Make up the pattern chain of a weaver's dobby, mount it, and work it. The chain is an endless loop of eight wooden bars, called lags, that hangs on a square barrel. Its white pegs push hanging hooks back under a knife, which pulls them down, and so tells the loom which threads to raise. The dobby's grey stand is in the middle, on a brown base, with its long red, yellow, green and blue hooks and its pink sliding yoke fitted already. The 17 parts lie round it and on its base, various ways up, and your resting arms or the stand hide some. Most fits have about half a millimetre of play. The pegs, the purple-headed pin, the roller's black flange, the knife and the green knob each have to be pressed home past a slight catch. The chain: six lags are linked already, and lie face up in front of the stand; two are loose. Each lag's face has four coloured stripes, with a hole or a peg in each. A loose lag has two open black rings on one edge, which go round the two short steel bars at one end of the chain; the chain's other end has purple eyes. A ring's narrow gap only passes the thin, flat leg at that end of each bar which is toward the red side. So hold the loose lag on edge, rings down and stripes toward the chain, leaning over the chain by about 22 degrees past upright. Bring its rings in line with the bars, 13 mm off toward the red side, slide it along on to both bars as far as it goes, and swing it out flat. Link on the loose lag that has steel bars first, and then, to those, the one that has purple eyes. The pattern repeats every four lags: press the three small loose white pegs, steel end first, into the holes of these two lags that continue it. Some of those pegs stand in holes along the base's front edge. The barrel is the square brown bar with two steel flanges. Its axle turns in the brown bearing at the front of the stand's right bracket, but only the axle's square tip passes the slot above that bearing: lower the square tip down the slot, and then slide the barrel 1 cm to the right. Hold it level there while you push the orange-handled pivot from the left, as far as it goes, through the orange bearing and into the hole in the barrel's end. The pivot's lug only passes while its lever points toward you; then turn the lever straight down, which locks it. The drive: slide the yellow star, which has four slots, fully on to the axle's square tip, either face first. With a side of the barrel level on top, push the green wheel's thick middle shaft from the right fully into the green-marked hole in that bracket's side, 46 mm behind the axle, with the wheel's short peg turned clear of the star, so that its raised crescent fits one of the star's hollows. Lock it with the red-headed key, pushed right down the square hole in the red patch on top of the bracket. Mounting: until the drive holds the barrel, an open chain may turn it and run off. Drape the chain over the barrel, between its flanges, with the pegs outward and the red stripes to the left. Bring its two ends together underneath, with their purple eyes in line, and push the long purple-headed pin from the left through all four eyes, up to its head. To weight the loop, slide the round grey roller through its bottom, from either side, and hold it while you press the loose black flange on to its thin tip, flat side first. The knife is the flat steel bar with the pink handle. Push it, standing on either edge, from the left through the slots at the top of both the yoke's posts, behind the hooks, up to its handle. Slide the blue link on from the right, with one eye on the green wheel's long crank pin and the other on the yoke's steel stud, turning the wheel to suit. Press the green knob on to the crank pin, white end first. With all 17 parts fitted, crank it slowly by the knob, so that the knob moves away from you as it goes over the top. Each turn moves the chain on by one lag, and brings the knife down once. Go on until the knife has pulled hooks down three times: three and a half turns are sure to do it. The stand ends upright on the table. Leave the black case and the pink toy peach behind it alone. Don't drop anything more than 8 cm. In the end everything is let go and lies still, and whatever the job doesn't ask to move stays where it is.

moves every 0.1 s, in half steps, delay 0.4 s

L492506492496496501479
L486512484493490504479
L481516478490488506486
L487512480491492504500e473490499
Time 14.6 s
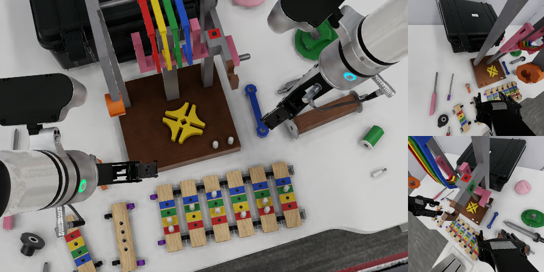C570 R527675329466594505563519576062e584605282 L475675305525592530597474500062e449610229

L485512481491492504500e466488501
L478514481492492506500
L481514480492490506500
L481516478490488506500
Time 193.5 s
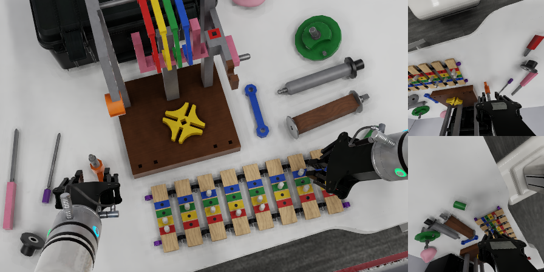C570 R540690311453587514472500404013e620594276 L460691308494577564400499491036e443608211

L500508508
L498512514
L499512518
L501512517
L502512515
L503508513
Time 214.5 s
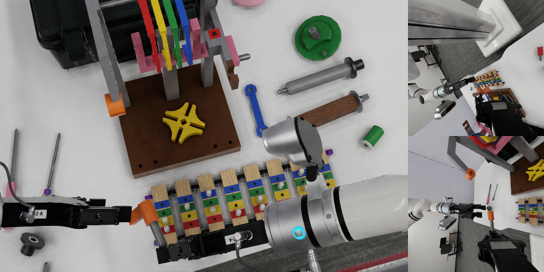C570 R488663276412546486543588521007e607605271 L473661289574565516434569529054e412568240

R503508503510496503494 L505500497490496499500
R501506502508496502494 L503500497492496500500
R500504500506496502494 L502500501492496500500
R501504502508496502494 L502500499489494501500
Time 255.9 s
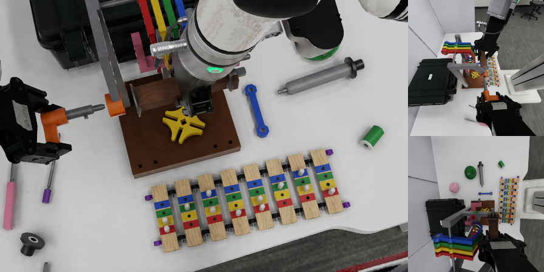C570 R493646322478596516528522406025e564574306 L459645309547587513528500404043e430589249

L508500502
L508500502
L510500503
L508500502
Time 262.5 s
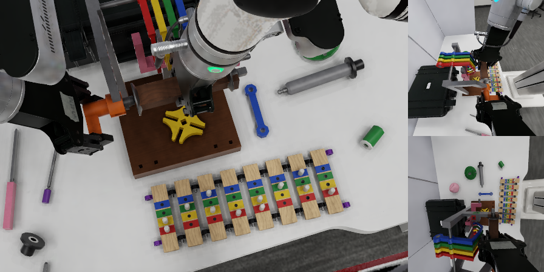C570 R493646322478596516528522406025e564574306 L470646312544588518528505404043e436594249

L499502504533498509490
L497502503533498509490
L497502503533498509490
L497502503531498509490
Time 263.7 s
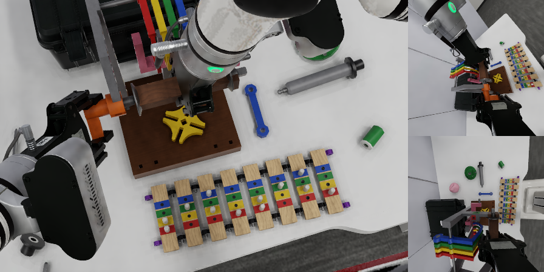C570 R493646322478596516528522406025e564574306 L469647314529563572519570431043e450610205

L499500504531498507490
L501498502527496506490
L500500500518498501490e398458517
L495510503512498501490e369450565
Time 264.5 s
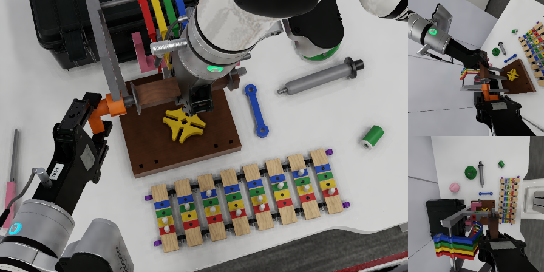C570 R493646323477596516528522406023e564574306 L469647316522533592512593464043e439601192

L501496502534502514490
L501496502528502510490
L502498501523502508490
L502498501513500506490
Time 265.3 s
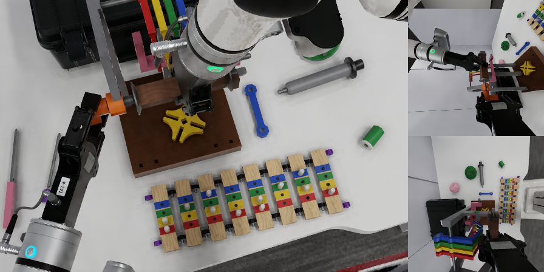C570 R493646323478596516528522406023e564574306 L468647317521502598501600498043e433602209

R500500500500500500514
R500500500500500500509
R500500500500500500506 L500500500498500499514
L500500500498500499507
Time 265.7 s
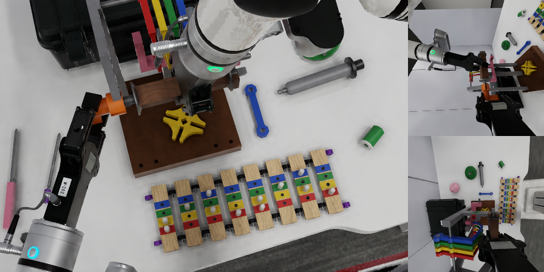C570 R493646323478596516528522406023e564574306 L469647317521501598500600499043e434603209

L500500500500500500505
L496506499
L496506499
L498504499
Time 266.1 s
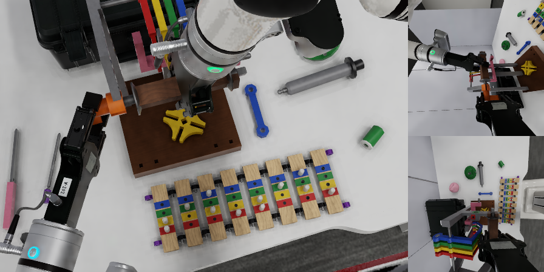C570 R493646322477596516528522406032e564574306 L469646317521500598500600499048e434603209

R502488499 L498504499
R505476495 L498506499
R507470496 L498506499
R509470498 L498504499
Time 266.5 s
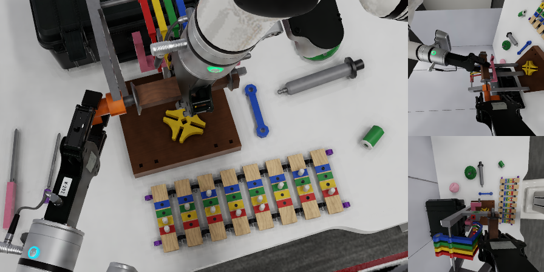C570 R493646322478596516528522406032e564574306 L469646317521500598500600500050e434603209

R507470498 L498504499
R504478499 L498504499
R507484490501506502529 L488506497
R509486482501510504529 L479506494
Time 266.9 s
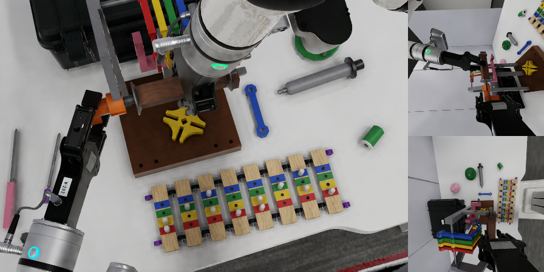C570 R494642321478596516528522407032e564573307 L469646317521500598500600500050e434603209

R510488478499510502519 L471506492
R512488480499512502500 L473504492
R510486478501512502500 L473504492
R511486476501510504500 L473506492
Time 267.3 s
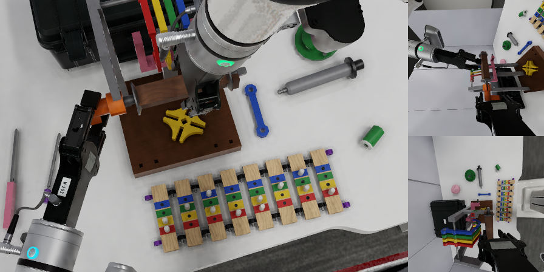C570 R495637319477596517525523406049e565571307 L468646317521500598501600500050e433603209

R509492484501506502500 L481506495
R509496484499508502500 L485506496495498503500
R508496477499512502500 L485504496491496502500
R510496472501514504500 L480506496489492501500
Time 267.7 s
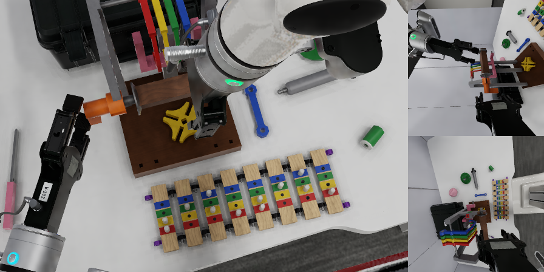C570 R497634315476595519517523404060e566572307 L463646316521500598501600500050e431601209

R510494474501512504500e493520490 L480506496489492501500
R510496472499512502500 L481506495489494501500
R508496471499512502500 L479506494491494502500
R507508477501514504500 L480506496487490503500
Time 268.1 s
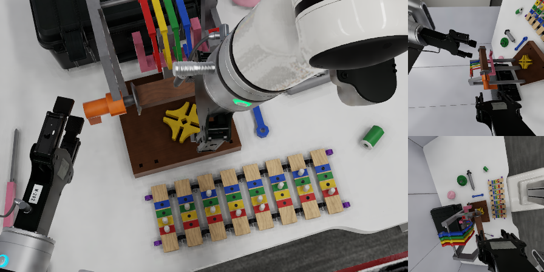C570 R499633311476595521509524403060e565573307 L461645315520503598499600497050e429599207

R507518483502518507500 L484506498482488503500
R507526483500522506500 L485504496479486500500
R506522485498518506500e503508497 L487504494482488499500e526500451
R502524492499514504500e508502502 L489504495486490498500
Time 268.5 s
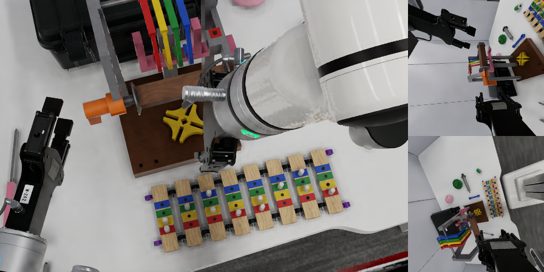C570 R500632306476594524499525403060e564576305 L458645314515509599498600492050e428597202

R501528502501512504500 L493506496488492499500
R501530504501512504500 L493506496488492499500
R502532501498512506500 L495504496488492499500
R499530502500514506500 L495504496486492498500
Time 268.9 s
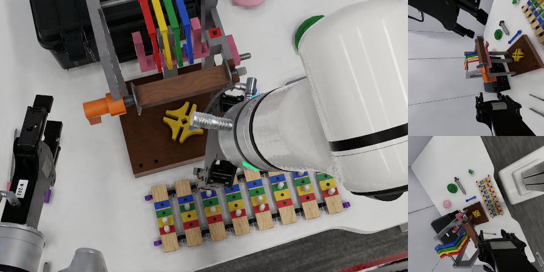C570 R501636302475593528485524404060e564580303 L455645314506520598496598480050e432597194

R501530502500514506500 L495502496488492497500
R500530500498512506500e509510496 L495500495490490491500
R502532501499512504500e511506499 L495502495487490496500e683532514
R503530505501512504500 L497500497484490498500e686530527
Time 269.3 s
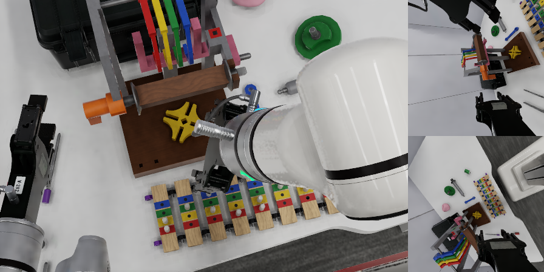C570 R501642304474592531476525406060e566583302 L453646314500528596494596472050e442600188

R501530504500514506500 L481524486474486503500e636516532
R501532502498514506500 L472530482475486508500e563504520
R501532502499512504500 L486508492484492506500
R501530502499514504500 L497502497489496503500
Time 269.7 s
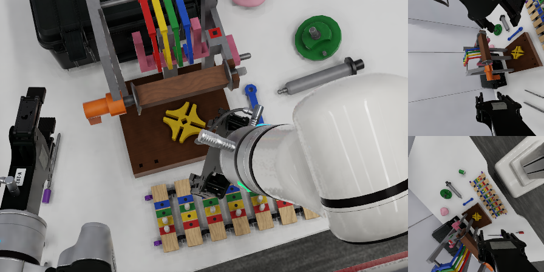C570 R501648304473591533467524409060e568586301 L454642315498529596498596471050e463605185

R500530500500514506500e505506497 L501500498491496504500
R500532500500512506500e507504498 L502502499491496504500
R501530504501512504500 L500502500491496504500
R502530507500514506500 L498502499491498502500
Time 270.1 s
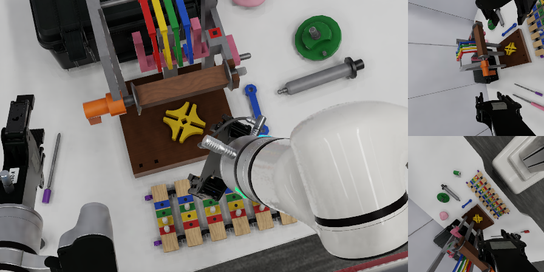C570 R501654305473589536458523412060e569589299 L450645313489542590500591458050e479607189

R500532500498512506500 L501500498493498502500
R501532502498512506500
R501530502498512506500e501506496 L504502499
R501532502498514506500e499504496 L502504499
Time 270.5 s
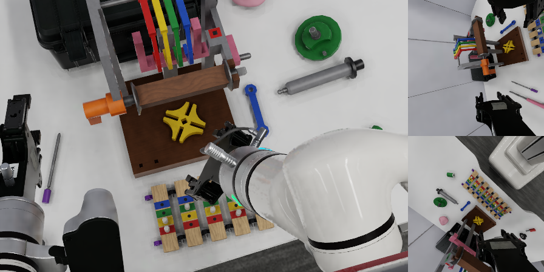C570 R501659305473588539449521416060e570591297 L449645313484547587500588453050e478608190

R500530506501512504500 L502504499
R499530504500512506500 L502504499
R502530501500512506500 L502504499
R500524508500512506500 L502504499
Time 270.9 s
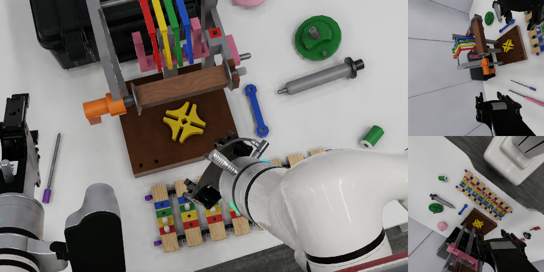C570 R501665306472587540441518421060e571594295 L449645313483548586499587451050e478608190

R495520517498512506500e496498501 L502504499
R493520523500514506500e495494505
R495518526500512506500
R493516523500510506500
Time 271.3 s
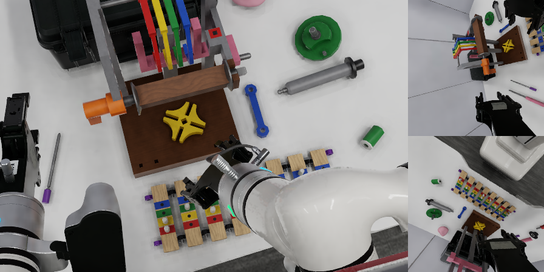C570 R501671307472586543434516426060e572596293 L449645313483548586499587451050e477608191

R494516521500512506500
R494516521500512508500
R495516519498512508500
R498516522498512506500e495496503
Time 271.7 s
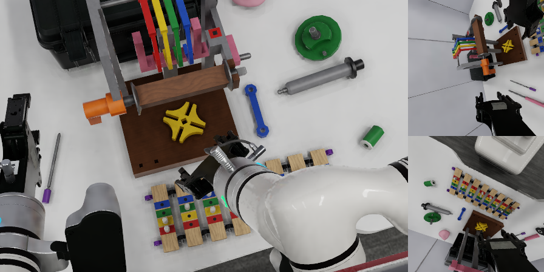C570 R499674311472584546427513432060e571596292 L449645313483548586499587451050e477608191

R495516519500510506500e493494504
R493512519501506504500
R495510517501506504500
R496508513501508504500
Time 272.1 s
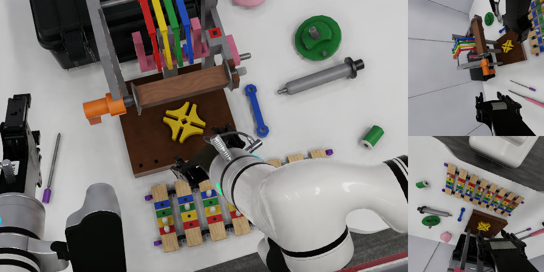C570 R498677316472583548421509439060e571597291 L449645313483549586500587451050e477608191

R497510512499508504500
R498508508
R500506508499504502500
R500508508499504504500e494492507
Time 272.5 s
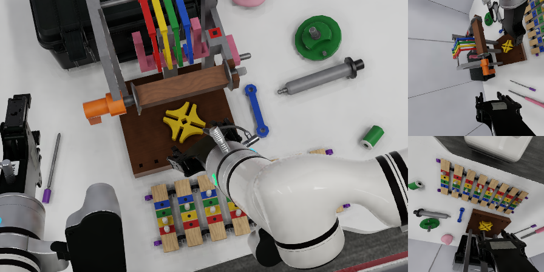C570 R497680319471582550418506443060e570597291 L449645313483549586500587451050e477608191

R498508508499506504500e492492508
R499504512
R497504510501504502500
R498506506
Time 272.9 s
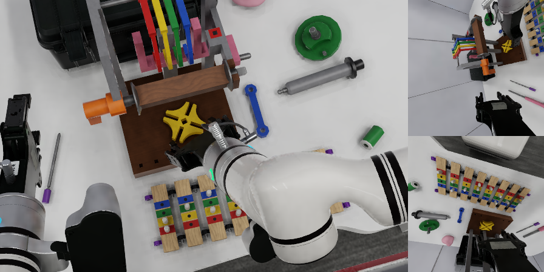C570 R496681321471582550416504446060e569597291 L449645313483549586500587451050e477608191

R498506506
R500506506499504502500
R499504504
R499504504e493494504
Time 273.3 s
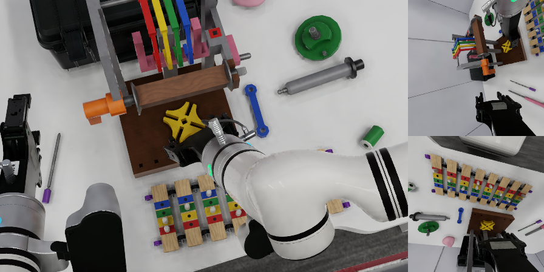C570 R496682323471581552415503448060e568596291 L449645313483549586500587451050e477608191

R501506504499504502500e492492506
R500504508
R500502508
R498504506499502502500
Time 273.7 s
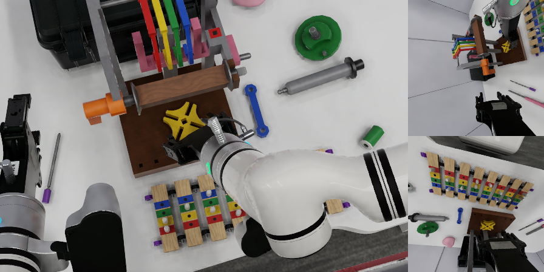C570 R495683323471580552414502450060e568597291 L449645313483549586500587451050e477608191

R498504506
R498504506499504502500
R499504504
hold
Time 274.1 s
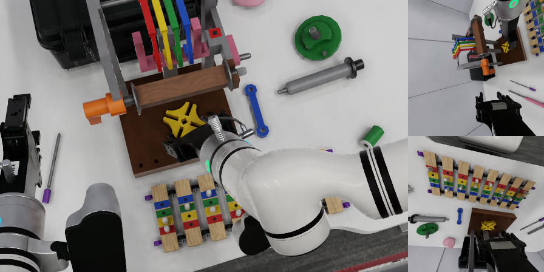C570 R495683325471580552413501451060e567596292 L449645313483549586500587451050e477608191

hold
hold
hold
hold
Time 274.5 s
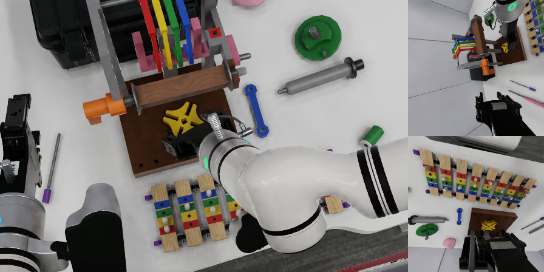C570 R495684326472580553412500452060e566596291 L449645313483549586500587451050e477608191

R498508506
R495514511
R495516511
R493514509
R494514507
R494512507
R495510505
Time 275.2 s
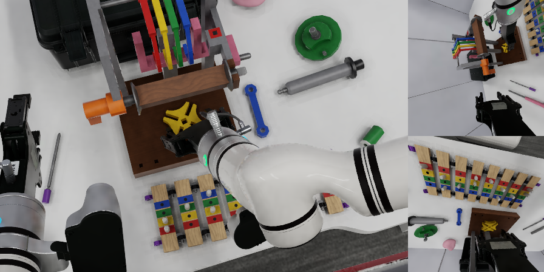C570 R495686327472580553412500453060e565596290 L449645313483549586500587451050e477608191

R496510505500502500500
R496510505
R495508503
R495506503
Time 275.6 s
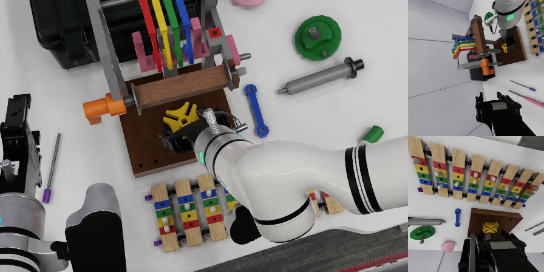C570 R494689329472580553412500453060e564597289 L449645313483549586500587451050e477608191

R497506503
R497506503
R497504503
R497504503
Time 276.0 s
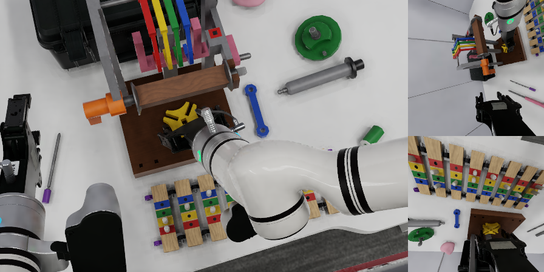C570 R493690330472580553411500454060e562597288 L449645313483549586500587451050e477608191

R497504503
R498504501
R498504501
R498506501
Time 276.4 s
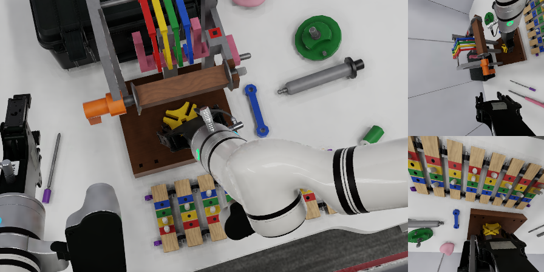C570 R493691331472580553411500454060e561597287 L449645313483549586500587451050e477608191

R497506503
R496504501
R497502503
R497504503
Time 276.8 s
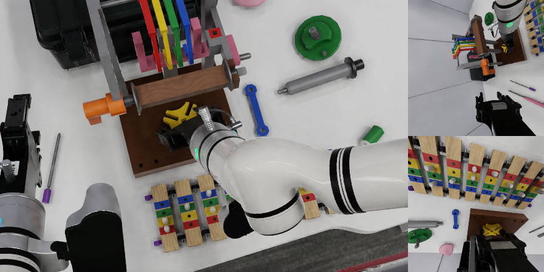C570 R492692331472580553411500454060e560597287 L449645313483549586500587451050e477608191

R499504502
hold
hold
R500500500500500500473
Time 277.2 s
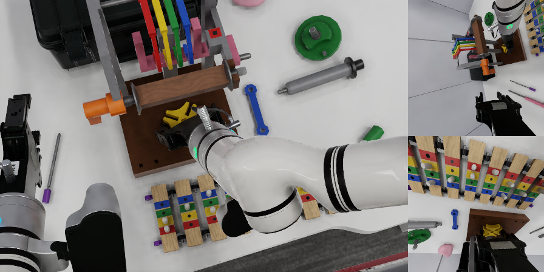C570 R492693332472580553411500454060e559596287 L449645313483549586500587451050e477608191

R500500500500500500473
R500500500500500500482
R499500502500500500488
R499500502500500500488
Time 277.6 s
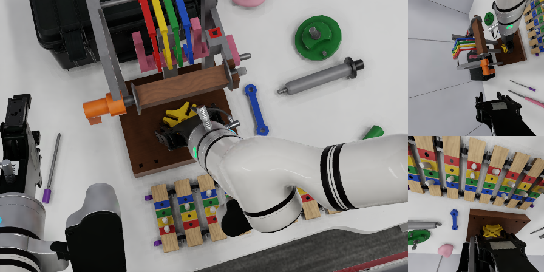C570 R492694332472580553411500454056e557595288 L449645313483549586500587451050e477608191

R500500500500500500488
hold
hold
hold
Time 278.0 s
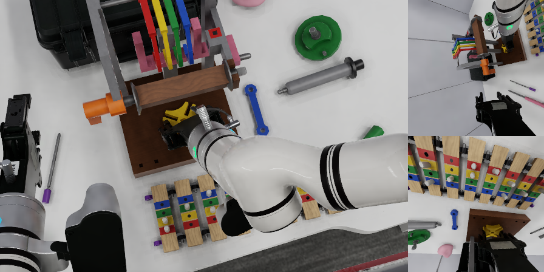C570 R492694332472580553411500454046e558595288 L449645313483549586500587451050e477608191

hold
R510466488
R517432476
R527448485496504499490
R533480495494508498490
R532494490494508498490e527510501
R527496485494508498490e525512499
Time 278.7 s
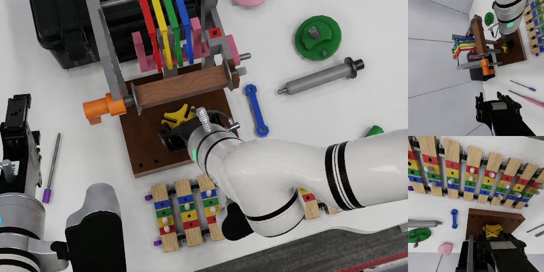C570 R492689329471580552412499453046e559594290 L449645313483549586500587451050e477608191

R529496485494508498490
R527496485494506498490
R527496485494508498490
R527496487494508498490
